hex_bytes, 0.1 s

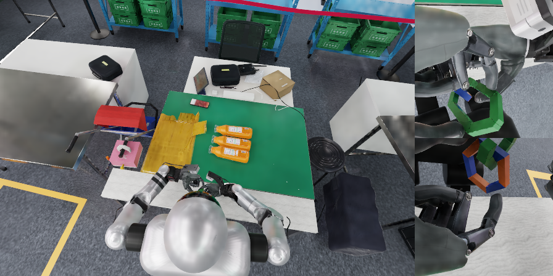R -4 1202 378, -86 3 -52, -45 46 77, 57, tips 12 83 133, 8 144 142, -4 97 79, -24 102 82, -45 98 76. L -16 1126 379, 51 19 -84, -85 -6 -52, 43, tips -2 -94 126, -6 -139 144, -11 -95 78, -31 -98 78, -52 -94 71. Camera 1341, 2 84 54, 100 -3 0

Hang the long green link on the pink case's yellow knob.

8017FF7E2800800800686800800800800800800800800800800800800800800800800800800800800800FFF800800800800800800800800800800800800800800800
